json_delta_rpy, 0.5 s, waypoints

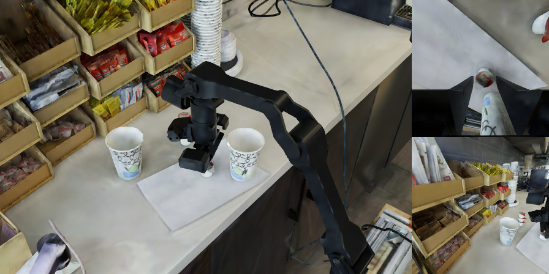R 396 22 39, -5 0 -100, 39 -92 -2, 42. Camera -169 641 868, 50 -55 -66, -74 -67 0

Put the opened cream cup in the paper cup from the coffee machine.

{"arm": {"position": {"x": -0.2, "y": -0.2, "z": -7.5}, "rotation": {"roll": 0.2, "pitch": -0.5, "yaw": 0.0}, "grip": 0.40}}
